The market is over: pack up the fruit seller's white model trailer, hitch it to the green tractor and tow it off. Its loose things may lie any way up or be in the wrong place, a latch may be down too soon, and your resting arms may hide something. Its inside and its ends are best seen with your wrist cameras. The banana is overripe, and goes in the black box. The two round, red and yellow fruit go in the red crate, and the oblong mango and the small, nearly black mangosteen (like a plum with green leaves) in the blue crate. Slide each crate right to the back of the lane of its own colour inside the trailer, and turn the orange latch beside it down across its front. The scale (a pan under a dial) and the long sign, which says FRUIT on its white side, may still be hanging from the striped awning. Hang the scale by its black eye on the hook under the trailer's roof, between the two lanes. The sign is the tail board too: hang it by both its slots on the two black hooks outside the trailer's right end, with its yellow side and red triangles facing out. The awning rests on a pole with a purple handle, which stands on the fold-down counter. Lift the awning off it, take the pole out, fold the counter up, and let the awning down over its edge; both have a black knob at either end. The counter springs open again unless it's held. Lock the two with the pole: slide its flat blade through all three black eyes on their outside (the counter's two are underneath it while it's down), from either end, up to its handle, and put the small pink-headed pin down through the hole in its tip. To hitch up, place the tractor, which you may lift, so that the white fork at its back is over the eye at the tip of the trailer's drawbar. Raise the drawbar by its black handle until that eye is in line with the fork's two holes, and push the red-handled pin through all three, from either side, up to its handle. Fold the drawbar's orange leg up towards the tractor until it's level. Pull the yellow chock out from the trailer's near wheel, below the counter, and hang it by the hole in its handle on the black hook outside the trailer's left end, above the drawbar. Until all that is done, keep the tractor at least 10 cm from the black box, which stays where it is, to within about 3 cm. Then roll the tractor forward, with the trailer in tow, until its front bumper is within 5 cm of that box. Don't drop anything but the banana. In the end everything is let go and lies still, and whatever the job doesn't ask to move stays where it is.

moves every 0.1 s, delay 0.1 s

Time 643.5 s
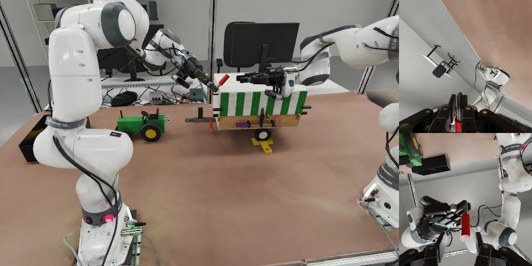C533 R542579476401501486514486402044e639530380 L519589470561537430541560569010e431523417

L499503501
L499503501
L500502501
L500502501
L500502500
L499502500
L499502500
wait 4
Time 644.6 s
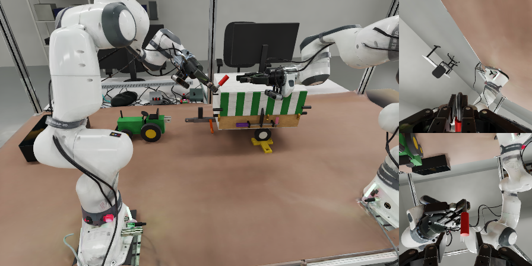C533 R542579476401501486514486402044e639530380 L519589470561538430541560569010e431523417

hold
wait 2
R492501498
R484501497501500501500
R477501496
R473501495
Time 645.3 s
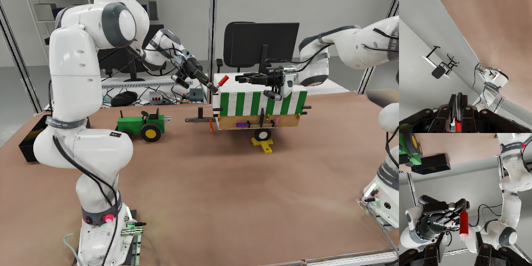C533 R539580476401500486514486402044e638530380 L519589470561539430541560569010e431523417

R472500496
R472499496e497500506
R474498497501500500500e497499507
R475497497
R483495499
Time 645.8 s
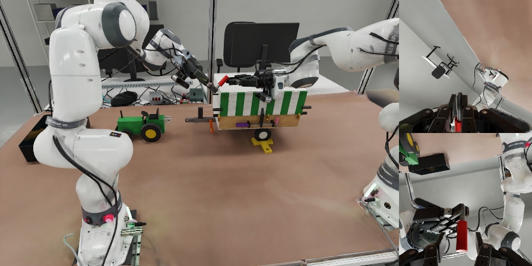C533 R529581473401501486514487402044e637532380 L519589470561539430541560569010e431523417

R490495501
R496494502
R499494503
R499494502
R499494501
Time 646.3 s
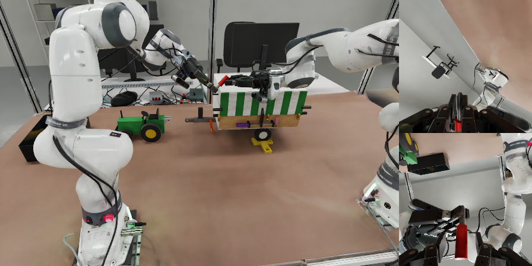C533 R526581473401501486514487402044e636532380 L519589470561539430541560569010e431523417

R499494501
R499494501
R499494501
R499494501
R499494501
R499494501
R499495501
R500496501
R501497501
R501498501
R501498500
R501498500
R501498499
R501498499
R501498499
R501498499
R501498499
R501498499
hold
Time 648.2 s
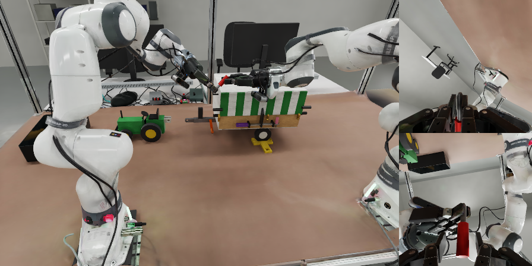C533 R526580474401501486514487402044e636532381 L519589470561539430541560569010e431523417

hold
hold
hold
R500502499
R500502498
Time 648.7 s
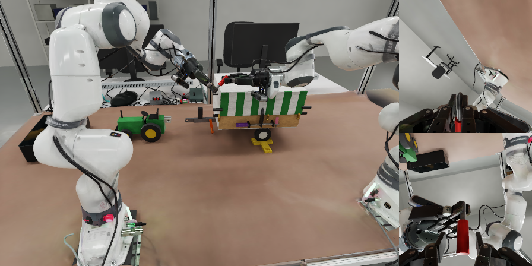C533 R526579474401500486514486402044e637531381 L519589470561539430541560569010e431523417

R500502498
R500502498501499500460
R500502498501499500460
R500502498501499500460
R500502498501499500472
R500502499501499500482
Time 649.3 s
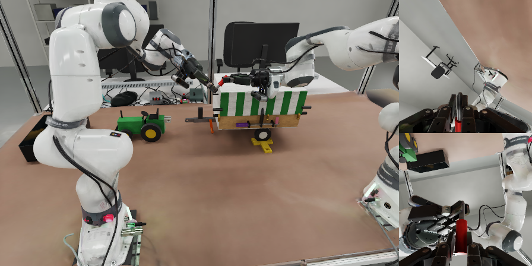C533 R526579474401500486514486402018e637531381 L519590471561539431541560569010e431523417

R500502499501499500482
R500502499501499500482
R500502499
R500502499
R500502499
R500502499
R501502499
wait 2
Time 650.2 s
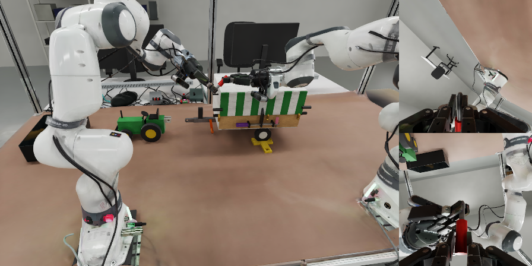C533 R526579474401499486514487402018e637531382 L519590471561539431541560569010e431523417

hold
hold
hold
hold
hold
hold
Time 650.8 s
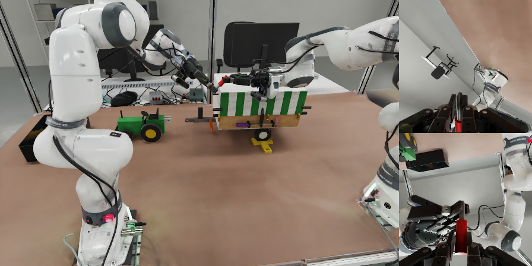C533 R526579474401499485515487402018e637531382 L519590471560539431541560569010e431523417

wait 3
L500499500500500500520
L500499500500500500520
L500498500500500500520
L501500502500499500510
R499497500 L500502505
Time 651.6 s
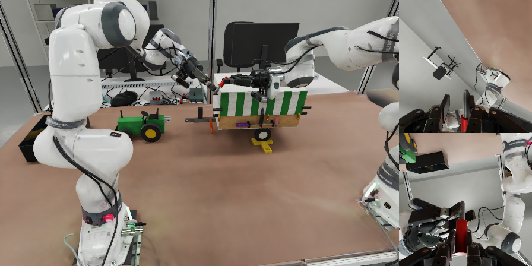C533 R526580473401500485515487402018e636531382 L519589469560539430542560568029e431523416

R499497500 L500503505
R499497500 L500503505
R499497500 L500503505
R499497500 L500503505
R499497500 L500503505
R499497500 L500503505
R499497500 L493498513
R499497500 L486494521
R499497500 L480488528
R499497500 L475484532
R499497501 L475485532
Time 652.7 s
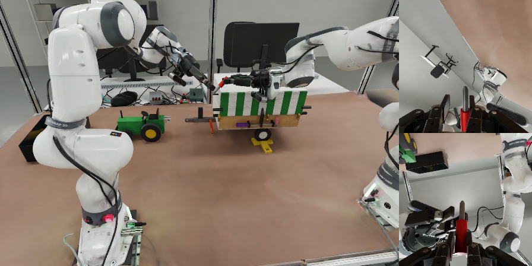C533 R526580473401500485515487402018e636531382 L514586475562539432540559570029e429524417

R499498501 L477488531
L485495523499503502500
L492501515499503503500
L497504508499503503500
L498505504499503504500
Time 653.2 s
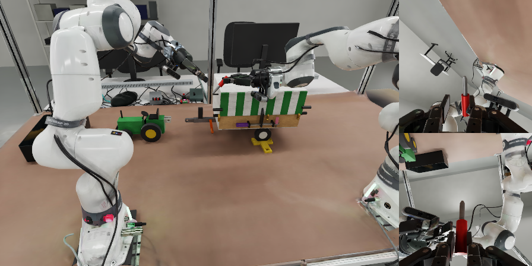C533 R526579473401500485515488402018e637531382 L509582482564537433541558571029e428526421

L498504503499503504500
L498504503499503504500
L498504503499503504500
L498504503499503504500
L498504503499503504500
L498505503499503504500
L500504504499502503500
L501503504
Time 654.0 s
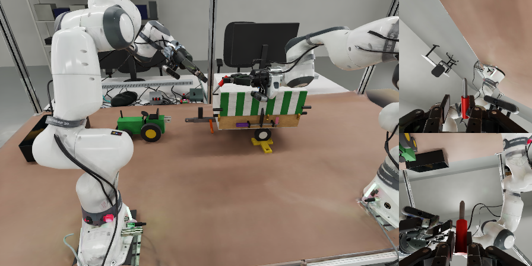C533 R526579474401500485515488402018e637531382 L508582482562538431541559569029e428526422

L501502502
hold
hold
hold
L490508505503498502500
L480514510505496503500
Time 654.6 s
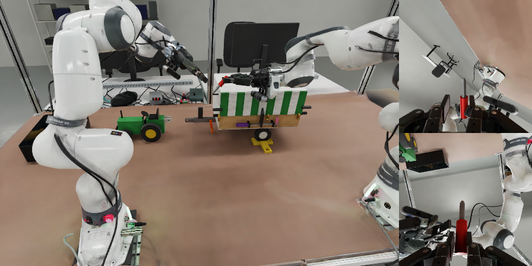C533 R526579474401500485515487402018e637531382 L508583482561539431540560569029e427527423

L463525519509492506506
L448533525513489508506
L437539527516487509513
L431542525518487510507
L429542522519488511513
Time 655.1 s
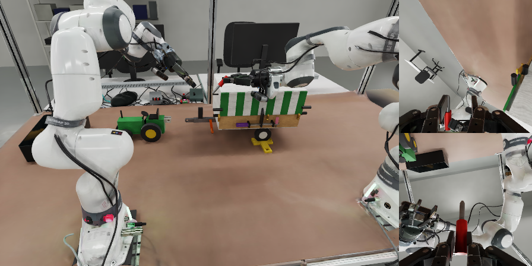C533 R526579474401500485514487402018e637531382 L491595494563554444525554580043e425526421

L430542520519489512507
L432541519519491513512
L434541518518493513506
L436540518518494513511
L437540518517496513506
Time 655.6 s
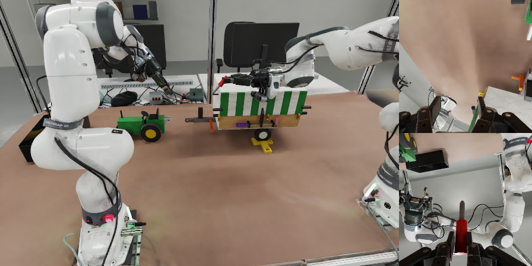C533 R526579473401500485515487402018e637531382 L465611507557575466506538592056e421523417

L438538517516497513511
L439537516516498513506
L441535516515499513511
L442535516515500513506
L443534516514501512510
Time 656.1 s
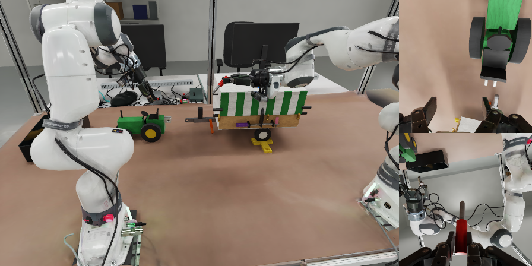C533 R526579474401500485515487402018e637531382 L442626517544588484496520598072e419523416

L443535516514501512505
L446535515512502512509
L448534515511502512505
L458528511509503509506
L466523509507503507500
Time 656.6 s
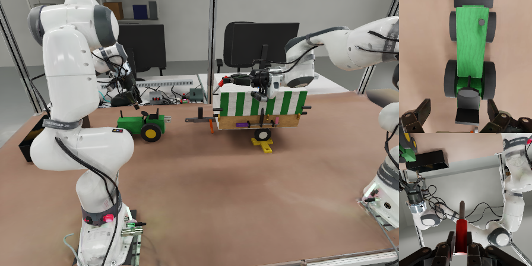C533 R526579474401500485515487402018e637531382 L423637525530596497493505600082e417524418

L478515503505503505500
L487509499503503503500
L493504497502502502500
L495502496502502501500
L495502496502502501500
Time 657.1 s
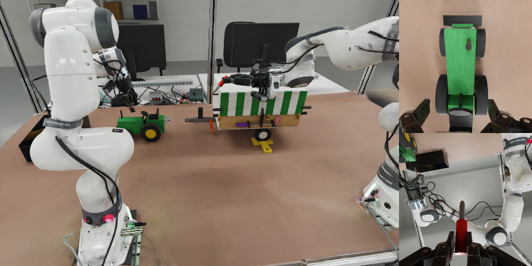C533 R526579474401500485515487402018e637531382 L419640527526596500494502600083e416525420

L495502496
L495502496
L495502496
L495502496
L496502495
L497501495
L498500495
L499498496
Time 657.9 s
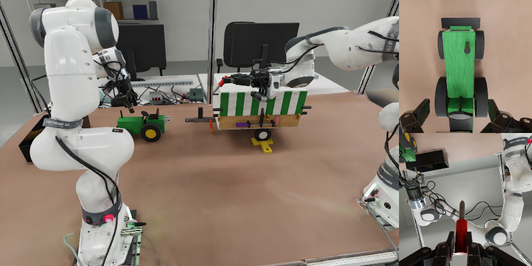C533 R526579474401500485515487402018e637531382 L418642527526597500496501600083e416525420

L499498497
L499497497
L499497497
L499497497
L499497497
L499497497
L499497497
L500498497
L500498497
L501499498
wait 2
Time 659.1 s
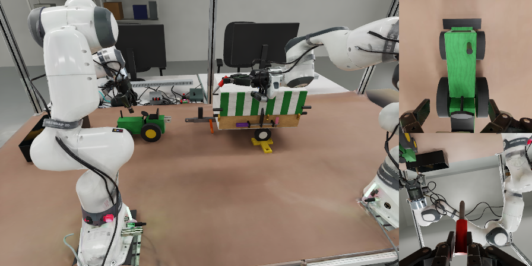C533 R526580473401500485514487402018e636531382 L417641526526597501496500600083e416525419

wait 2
L503510500
L506520500
L509529501
L512534502
L513537505
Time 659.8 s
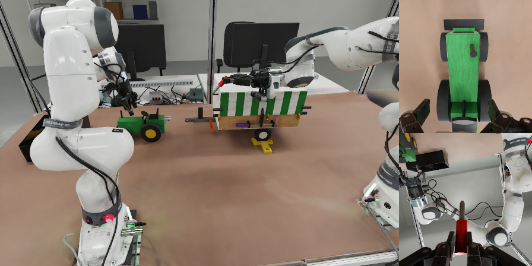C533 R526580474401500485514487402018e636531382 L418646525525597501496500600083e416525420

L514537506
L513534507
L513530507
L511521507
L509513507
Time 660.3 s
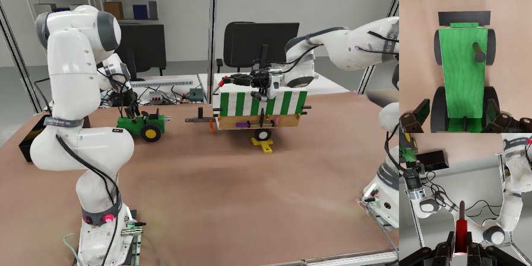C533 R526580474401500486514487402018e636531382 L420657525523597500497501600083e416528424

L508506507
L507503507
L507503507
L507503507
L507503507
L507503507
L505503506
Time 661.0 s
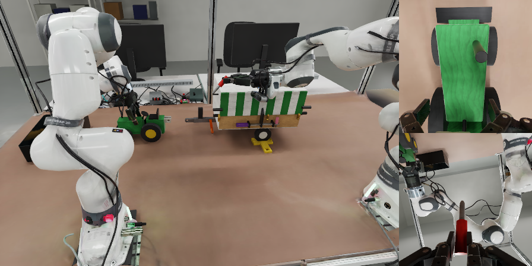C533 R526580474401500486514487402018e636531382 L421658525525597501496500600083e416529425

L503503506
L501502504
L500501503
L500500502
L500499502
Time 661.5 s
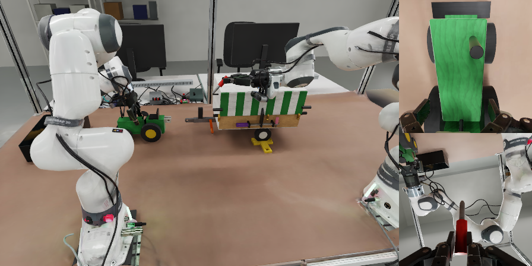C533 R526580474401500486514487402018e636531382 L422658526525597501496500600083e416530426

L500499502
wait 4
L500501500499500500460
L500501500499500500460
L500500500499500500460
L500500499499500500460
L500499499500500500460
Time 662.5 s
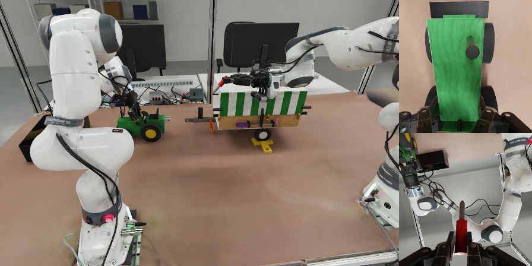C533 R526580474401500486514487402018e636531382 L422659527526597501496500600055e416530426

L500499499500500500460
L500499499500500500460
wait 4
L500494499
L500488499
L500483499
L500477499
L500472499
L500468499
L500468499
L500468500
